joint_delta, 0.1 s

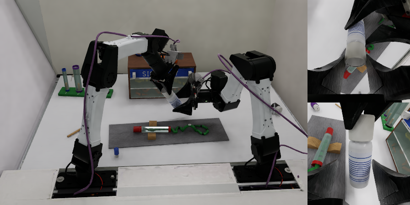R joints 19 114 42 67 -68 -20, 334 -31 93, 5 100 -4, 97 -4 25, 69. L joints -36 110 101 -53 18 8, 334 7 158, 18 -51 -84, -77 -60 20, 39. Camera -765 120 822, 83 -5 -55, -5 -100 0

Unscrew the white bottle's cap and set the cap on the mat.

R498510512515513515501 L500500500500500500461
